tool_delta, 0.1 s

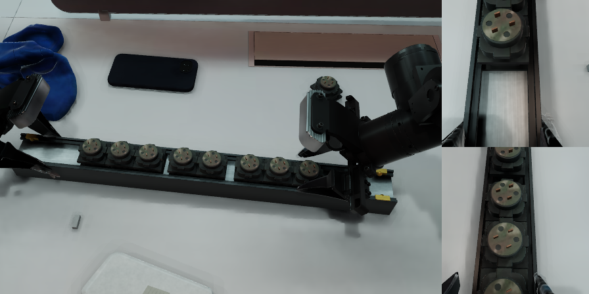R 119 531 342, -70 70 9, 12 0 99, 57. L -259 554 393, 70 71 -10, -12 -2 -99, 54. Camera 593, 0 81 58, 100 0 0

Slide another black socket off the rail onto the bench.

R498499501501500501501 L500500500500500500459
